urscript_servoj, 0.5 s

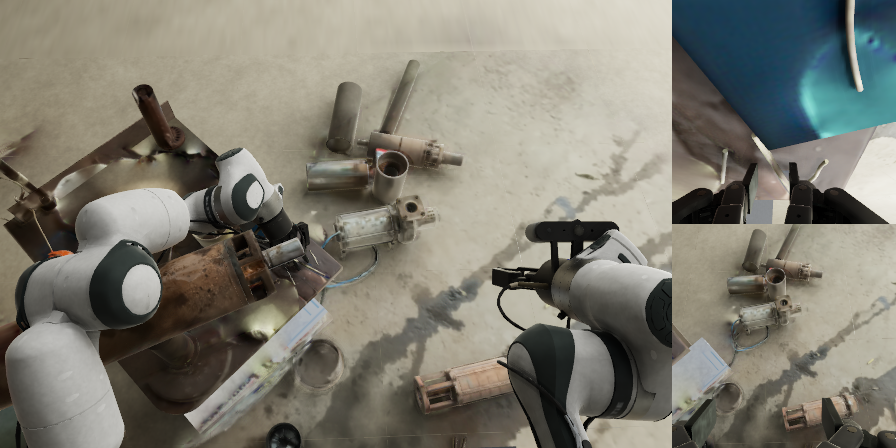R joints -2 -64 -10 -163 -6 127 -6, 348 -364 390, 47 1 -88, -2 -100 -2, 89. L joints 12 51 -31 -97 -7 122 -52, 529 50 15, -42 -41 -81, 69 -72 0, 30. Camera 71 -13 1158, 44 -3 -90, -3 -100 1
servoj([-0.0300, -1.1130, -0.1817, -2.8516, -0.0995, 2.2232, -0.0973]) # right
rq_move(1) # right
servoj([0.2181, 0.8940, -0.5395, -1.6967, -0.1261, 2.1347, -0.9054]) # left
rq_move(169) # left

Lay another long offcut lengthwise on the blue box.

servoj([0.2074, 0.8958, -0.5290, -1.6981, -0.1130, 2.1507, -0.9133]) # left
rq_move(255) # left
